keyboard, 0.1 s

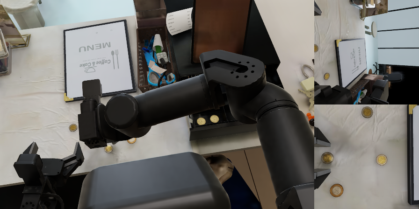R -172 835 344, -3 98 18, 99 1 15, 38. L -280 756 311, 1 27 96, 100 0 -1, 107. Camera 891, -2 88 48, 100 2 0

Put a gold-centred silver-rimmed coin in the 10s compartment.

R> a1 f2 s1
